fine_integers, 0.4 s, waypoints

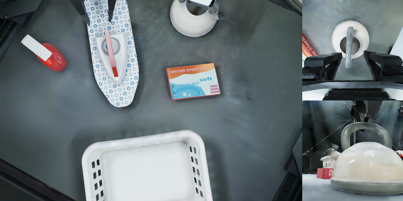R 4 -187 125, 66 48 -58, -60 80 -3, 40. L -164 -10 120, 1 -1 -100, -98 -19 0, 44. Camera 149 23 759, -6 -3 -100, -48 88 0
356,-18660,12471,-7237,20869,3268,3963,-16357,-1045,12015,24177,-19999,152,4444

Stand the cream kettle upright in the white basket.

-1009,-18593,14326,-7294,20773,3671,3962,-15714,-899,10971,24406,-19944,123,4508
